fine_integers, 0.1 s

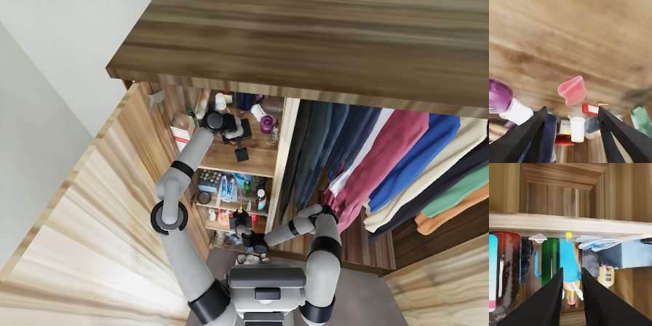R 383 79 -340, 87 5 -50, -6 100 0, 20. L 514 84 72, 43 5 -90, -22 97 -5, 55. Camera -107 44 860, 54 1 -84, -1 -100 -2
38350,7902,-33984,-600,20907,307,1976,51444,8393,7186,-3189,26706,-19,5460

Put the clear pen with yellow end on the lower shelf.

38364,7882,-33988,-594,20910,294,2070,50738,8410,7481,-3265,26690,-56,5478
